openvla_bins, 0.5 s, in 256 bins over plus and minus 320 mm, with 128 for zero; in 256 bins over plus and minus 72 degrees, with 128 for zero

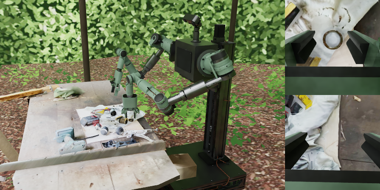R -228 -6 2310, -24 94 22, -37 -30 88, 75. L -84 153 2050, 0 76 65, 100 -3 3, 48. Camera 888, 0 -94 -34

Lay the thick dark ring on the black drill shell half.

128 128 128 128 128 128 255 128 134 129 128 129 129 69
